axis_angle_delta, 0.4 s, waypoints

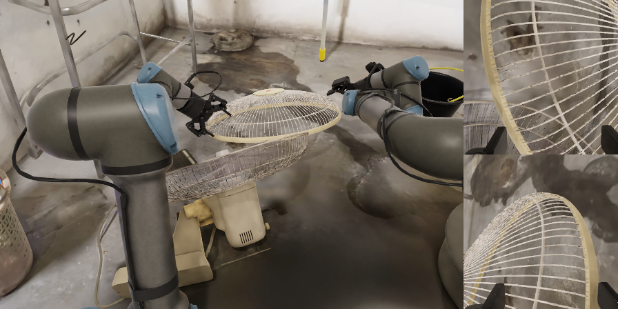R 891 -243 188, 44 57 -69, -11 -73 -68, 88. L 723 153 180, 28 -63 -72, 41 -60 68, 88. Camera -200 -2 863, 75 10 -66, 12 -99 -2

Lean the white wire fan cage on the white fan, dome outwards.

right position: 0.6 -2.0 -2.0; rotation: 0.85 0.49 -0.19 23.5
left position: 0.4 2.8 -1.0; rotation: -0.48 -0.11 0.87 29.3
